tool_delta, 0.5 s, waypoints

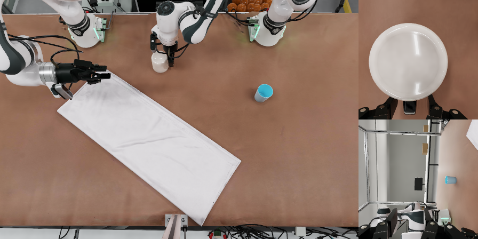R -286 704 426, 100 0 2, 0 100 -4, 45. L -55 1003 677, 0 100 0, -3 0 100, 49. Camera 1047, -1 95 32, 100 1 0

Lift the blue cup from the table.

R500500500500500500499 L395453390500501500540
